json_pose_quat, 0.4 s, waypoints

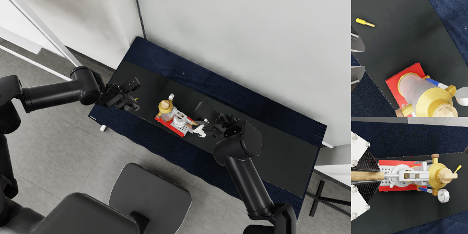R 500 -70 211, 6 41 -91, 99 -12 1, 18. L 467 246 168, 26 -23 -94, -57 -82 4, 23. Camera 273 -83 1174, 22 12 -97, 45 -89 -1
{"right": {"position": [0.500, -0.070, 0.211], "rotation": [0.137, -0.732, -0.647, -0.160], "gripper": 0.018}, "left": {"position": [0.467, 0.246, 0.168], "rotation": [0.071, 0.941, -0.288, 0.161], "gripper": 0.023}}

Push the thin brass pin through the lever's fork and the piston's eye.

{"right": {"rotation": [0.138, -0.732, -0.648, -0.160], "gripper": 0.000}, "left": {"position": [0.493, 0.341, 0.060], "rotation": [-0.048, 0.889, -0.436, 0.130], "gripper": 0.024}}
